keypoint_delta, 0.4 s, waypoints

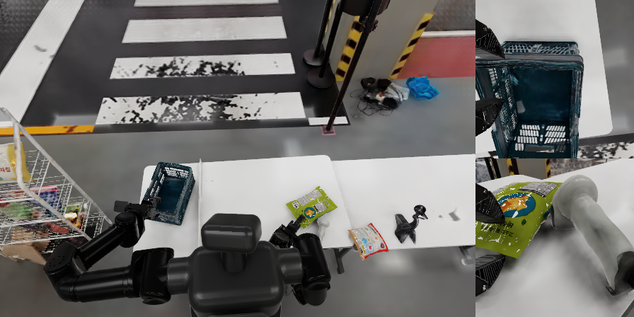R 335 1493 590, 53 60 61, -40 80 -44, 39. L -409 1289 582, 6 88 47, 16 -47 87, 50. Camera 1524, -1 83 56, 100 1 0

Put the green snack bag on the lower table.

R507498507499503496508488507 L500500500501498504499502496
